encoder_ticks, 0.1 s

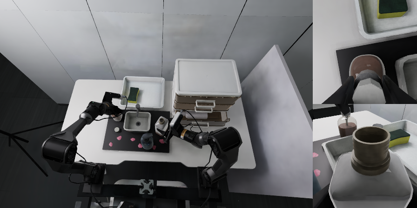R joints 26 102 -18 -37 -60 5, 253 -51 131, 47 82 -34, 87 -49 1, 67. L joints -11 88 -50 1 32 -3, 339 236 132, 41 -8 -91, -17 -99 1, 32. Camera -86 -45 1047, 46 3 -89, 4 -100 -1
2347,3213,1844,1631,1365,2106,67,1924,3053,1484,2056,2406,2016,32

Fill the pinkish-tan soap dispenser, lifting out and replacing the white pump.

2347,3213,1844,1632,1365,2106,57,1921,3060,1497,2061,2379,2011,22
